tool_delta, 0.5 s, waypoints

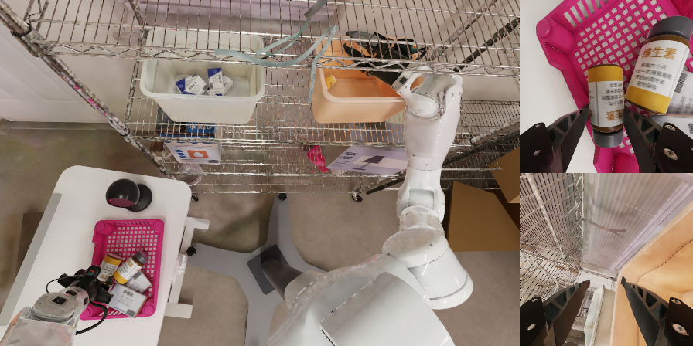R 286 473 520, -75 5 66, 25 95 21, 57. L -437 843 -103, -10 96 25, 88 20 -43, 49. Camera 876, 8 95 29, 100 -8 0

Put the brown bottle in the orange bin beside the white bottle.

R465462479517499475502 L516491458495502512459
